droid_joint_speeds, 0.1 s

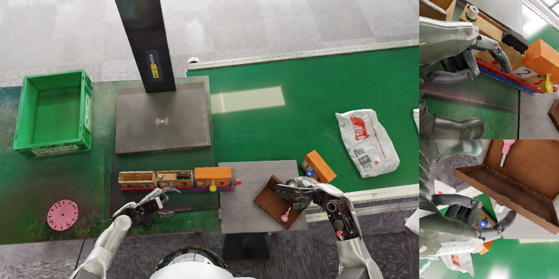R joints -22 -47 12 -96 4 51 21, 374 -359 135, -34 28 -90, 94 17 -30, 87, tips 23 96 127, 21 196 118, 2 108 56, -15 114 66, -36 110 60. L joints -20 17 -31 -76 -4 -23 -17, 358 107 130, -28 -89 -37, -94 33 -9, 69, tips 22 -101 130, 23 -183 126, 2 -109 60, -15 -115 69, -37 -114 64. Camera 73 -34 1300, 43 -1 -90, -3 -100 -1

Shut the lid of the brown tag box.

[0.25, -0.01, -0.04, -0.34, 0.13, -0.21, 0.09, 0.00, 0.000, 0.000, 0.000, 0.000, 0.000, 0.000, 0.000, 0.000, 0.000, 0.000, 0.000, 0.000, 0.000, 0.000, 0.000, 0.00, 0.00, 0.00, 0.00, 0.00, 0.00, 0.00, 0.22, 0.000, 0.000, 0.000, 0.000, 0.000, 0.000, 0.000, 0.000, 0.000, 0.000, 0.000, 0.000, 0.000, 0.000, 0.000]
